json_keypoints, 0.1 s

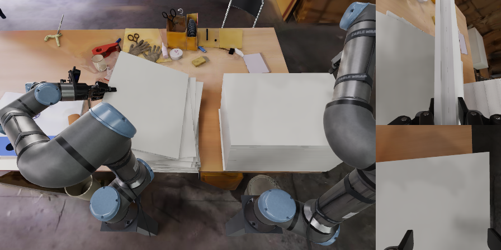R 482 -616 393, 1 21 -98, -5 -98 -21, 88. L 489 368 286, 43 -76 -49, -6 -57 82, 30. Camera -153 -11 1030, 52 3 -85, 1 -100 -2
{"right": {"points": [481.0, -641.4, 510.6, 484.9, -563.3, 404.8, 480.0, -668.3, 381.8]}, "left": {"points": [437.0, 458.6, 345.5, 487.6, 353.8, 306.9, 490.4, 382.2, 265.9]}}

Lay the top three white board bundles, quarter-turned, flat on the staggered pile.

{"right": {"points": [480.9, -641.5, 510.8, 484.7, -563.4, 405.0, 479.9, -668.4, 382.0]}, "left": {"points": [437.9, 468.2, 321.3, 489.3, 372.0, 270.2, 490.5, 383.5, 253.7]}}
